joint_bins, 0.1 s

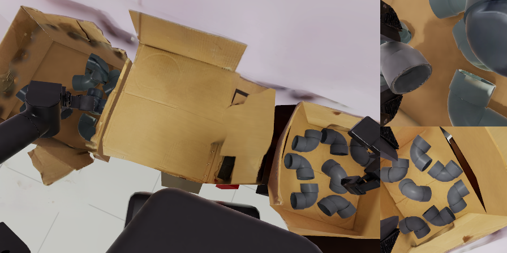R joints -103 -94 107 -140 -68 83 6, 269 -410 179, 12 -9 -99, 74 -66 15, 82. L joints -39 59 -73 -78 -26 37 -52, 399 559 -33, 9 42 -90, -99 -8 -13, 62. Camera 161 28 864, 24 3 -97, 11 -99 0

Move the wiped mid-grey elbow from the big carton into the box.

128 128 128 128 128 128 128 254 126 134 126 110 123 134 120 65
